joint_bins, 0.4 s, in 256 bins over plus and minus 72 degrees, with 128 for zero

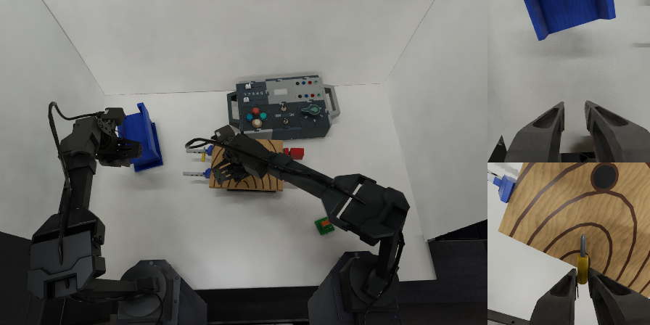R joints 47 22 1 -2 68 24, 296 32 166, 1 -1 -100, 43 -90 1, 9. L joints 11 -1 21 -1 70 16, 329 363 216, 0 0 -100, -8 -100 0, 18. Camera -20 32 1017, 39 -1 -92, -4 -100 -1

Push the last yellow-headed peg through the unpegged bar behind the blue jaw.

137 139 111 128 134 157 0 128 128 128 128 128 128 69
